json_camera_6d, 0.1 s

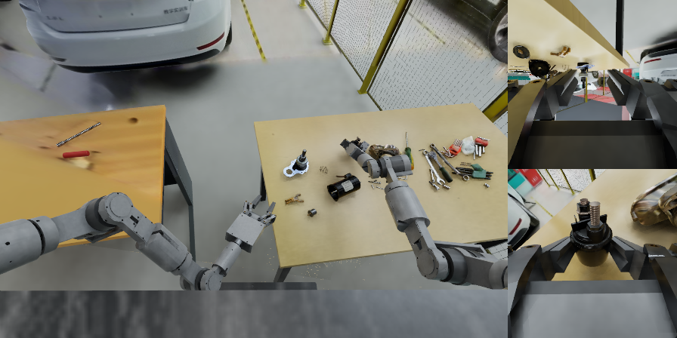R 432 -92 1063, 19 -27 94, 80 59 0, 50. L 43 122 880, 44 -49 75, -88 -39 26, 45. Base. Camera 869, 0 -57 -82
{"right": {"position": [0.432, -0.092, 1.063], "rotation": [0.562, -0.757, -0.333, 0.804, 0.595, 0.005], "gripper": 0.050}, "left": {"position": [0.043, 0.122, 0.880], "rotation": [-0.164, 0.777, 0.608, -0.882, -0.392, 0.263], "gripper": 0.045}, "base": [0.000, 0.000, 0.000]}

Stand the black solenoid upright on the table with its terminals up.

{"right": {"position": [0.432, -0.089, 1.069], "rotation": [0.439, -0.819, -0.369, 0.869, 0.491, -0.055], "gripper": 0.010}, "left": {"position": [0.043, 0.122, 0.880], "rotation": [-0.164, 0.777, 0.608, -0.881, -0.392, 0.263], "gripper": 0.046}, "base": [0.000, 0.000, 0.000]}
